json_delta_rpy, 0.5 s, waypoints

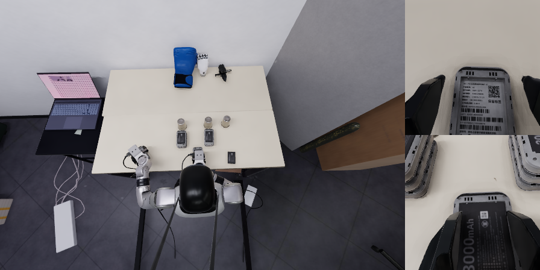R 253 1 27, 84 4 -54, 0 -100 -6, 43. L 282 375 39, 64 50 -58, 62 -79 0, 73. Camera 0 -15 1006, 35 -2 -94, -6 -100 0

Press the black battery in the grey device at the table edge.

{"right": {"position": {"x": -3.1, "y": 3.5, "z": -4.0}, "rotation": {"roll": -4.3, "pitch": 3.1, "yaw": 0.2}, "grip": 0.27}, "left": {"position": {"x": 0.0, "y": 0.2, "z": 0.2}, "rotation": {"roll": 0.1, "pitch": 0.0, "yaw": 0.0}}}
